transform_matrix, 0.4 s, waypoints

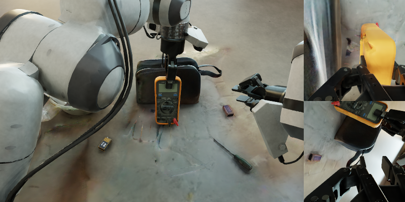R 448 -227 271, 65 51 -56, 30 51 81, 32. L 575 -29 160, -31 2 -95, -94 -13 31, 37. Camera -74 -44 829, 64 7 -76, 11 -99 0
right matrix: -0.698 0.304 0.648 0.448 0.695 0.506 0.511 -0.227 -0.172 0.807 -0.565 0.271; gripper: 0.032
left matrix: 0.113 -0.943 -0.314 0.575 -0.992 -0.126 0.021 -0.029 -0.059 0.309 -0.949 0.160; gripper: 0.037

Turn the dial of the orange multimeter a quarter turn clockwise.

right matrix: -0.698 0.305 0.648 0.448 0.695 0.504 0.512 -0.227 -0.171 0.808 -0.564 0.271
left matrix: 0.112 -0.943 -0.313 0.574 -0.992 -0.125 0.022 -0.029 -0.060 0.308 -0.950 0.162; gripper: 0.051
